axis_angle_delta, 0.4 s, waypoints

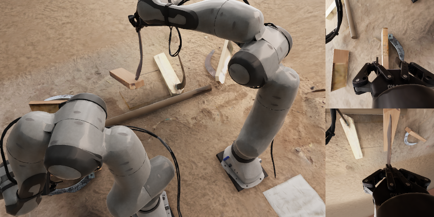R 665 -9 417, 31 24 -92, 6 96 27, 5. L 263 565 112, 21 -48 -85, -87 31 -39, 65. Camera -182 255 1132, 47 -22 -86, -42 -91 0

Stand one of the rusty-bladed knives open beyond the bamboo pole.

right position: 6.8 3.3 -2.7; rotation: -0.03 -0.15 -0.99 8.0; gripper: 0.0
left gripper: 6.4
